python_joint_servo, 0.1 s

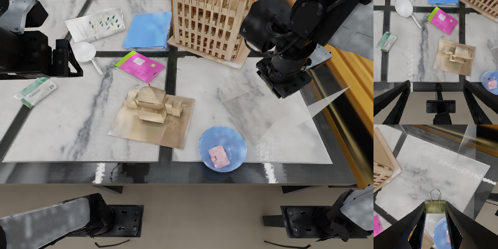R joints 38 102 102 -85 29 99, 316 -160 219, 35 -33 -88, -85 -50 -16, 38. L joints 14 77 98 -85 6 10, 270 357 306, 45 -1 -89, 3 -100 2, 98. Camera 2 77 556, 50 0 -87, 0 -100 0
right.servo_j([0.671, 1.788, 1.786, -1.485, 0.498, 1.730])
right.gripper.move(0.038)
left.servo_j([0.243, 1.341, 1.703, -1.478, 0.113, 0.179])
left.gripper.move(0.098)

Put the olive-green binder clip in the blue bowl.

right.servo_j([0.754, 1.699, 1.772, -1.527, 0.371, 1.621])
right.gripper.move(0.031)
